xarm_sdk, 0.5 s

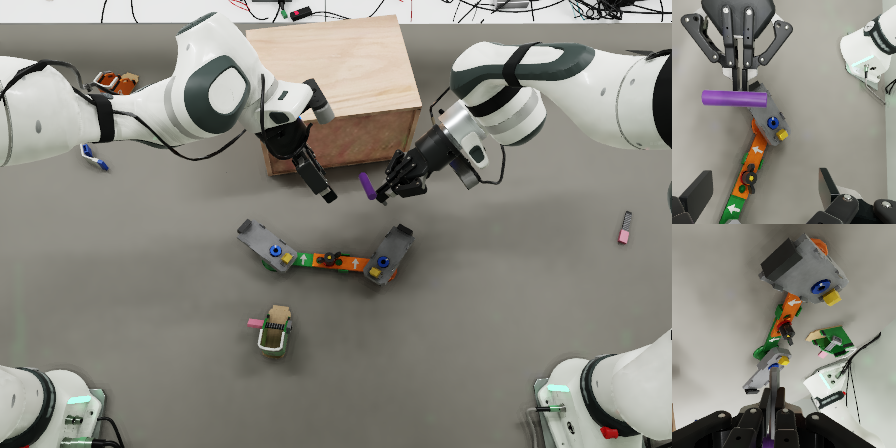R 382 -124 154, -42 73 -54, -88 -20 43, 8. L 355 -13 237, -35 -52 -78, -83 -21 52, 88. Camera -60 -3 1028, 40 -3 -92, -3 -100 2
right.set_servo_cartesian([381.9, -123.6, 154.3, 141.6, 46.8, -107.3])
right.set_gripper_position(81)
left.set_servo_cartesian([354.9, -12.7, 237.3, 146.3, -21.2, -62.6])
left.set_gripper_position(839)

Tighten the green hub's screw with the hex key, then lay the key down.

right.set_servo_cartesian([343.2, -77.0, 173.1, 132.9, 48.0, -115.3])
right.set_gripper_position(2)
left.set_gripper_position(836)
